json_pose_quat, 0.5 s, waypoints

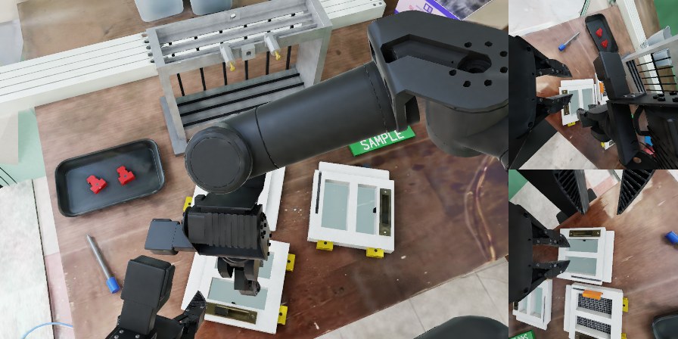R 306 -4 65, -9 -12 -99, 89 -46 -3, 34. L 293 120 133, 47 -33 -82, -57 -82 0, 43. Camera 155 50 783, 42 -15 -89, -34 -94 0
{"right": {"position": [0.306, -0.004, 0.065], "rotation": [0.026, 0.851, 0.520, -0.071], "gripper": 0.034}, "left": {"position": [0.293, 0.120, 0.133], "rotation": [0.091, 0.910, -0.288, 0.286], "gripper": 0.043}}

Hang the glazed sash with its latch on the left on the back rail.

{"right": {"position": [0.308, 0.006, 0.063], "rotation": [0.043, 0.864, 0.496, -0.076]}, "left": {"rotation": [0.091, 0.910, -0.287, 0.286], "gripper": 0.044}}
